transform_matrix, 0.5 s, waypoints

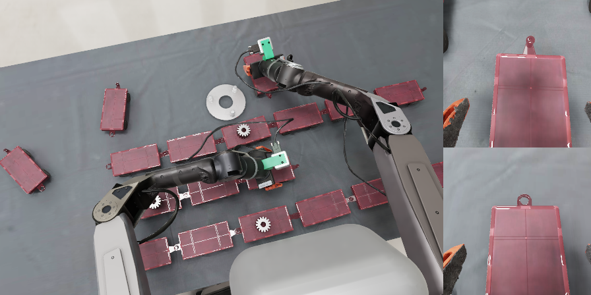R 712 -187 75, 70 4 -71, 6 -100 0, 98. L 358 -118 69, -1 -64 -77, -100 1 1, 98. Camera 214 82 923, 28 -8 -96, -26 -97 0
right matrix: 0.708 0.061 0.704 0.712 0.043 -0.998 0.043 -0.187 0.705 -0.001 -0.709 0.075; gripper: 0.098
left matrix: -0.005 -1.000 -0.014 0.358 -0.769 0.013 -0.639 -0.118 0.639 0.008 -0.769 0.069; gripper: 0.098

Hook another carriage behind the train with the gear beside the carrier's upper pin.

right matrix: 0.709 0.062 0.702 0.715 0.042 -0.998 0.046 -0.190 0.704 -0.003 -0.710 0.047; gripper: 0.099
left matrix: -0.015 -1.000 -0.014 0.354 -0.772 0.021 -0.636 -0.115 0.636 0.001 -0.772 0.043
